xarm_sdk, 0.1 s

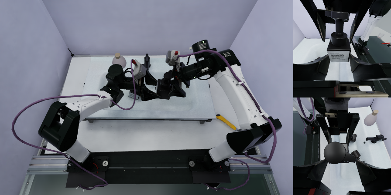R 285 -95 296, 11 78 -61, 99 -13 1, 93. L 280 -46 269, -9 -99 7, -99 9 5, 64. Camera -112 12 854, 51 0 -86, 0 -100 0
right.set_servo_cartesian([285.0, -94.8, 296.3, 178.9, -52.2, 83.4])
right.set_gripper_position(834)
left.set_servo_cartesian([279.8, -46.2, 268.8, 34.7, -85.0, 50.0])
left.set_gripper_position(570)

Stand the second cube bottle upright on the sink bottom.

right.set_servo_cartesian([276.2, -91.0, 296.3, 181.4, -52.5, 82.9])
right.set_gripper_position(837)
left.set_servo_cartesian([277.8, -45.8, 271.6, 26.5, -85.0, 57.9])
left.set_gripper_position(440)
